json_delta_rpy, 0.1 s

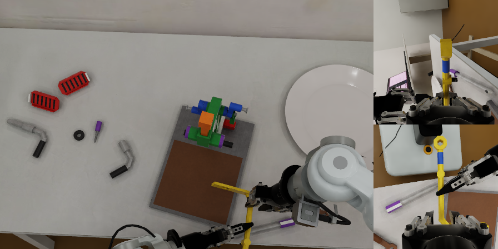R 380 -133 93, 2 31 -95, 9 95 31, 33. L 340 -123 73, 42 -86 -28, 3 32 -95, 12. Camera 113 -1 1092, 42 3 -91, 8 -100 0

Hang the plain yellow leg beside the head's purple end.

{"right": {"position": {"x": 0.0, "y": -2.4, "z": 7.8}, "grip": 0.39}, "left": {"grip": 0.00}}
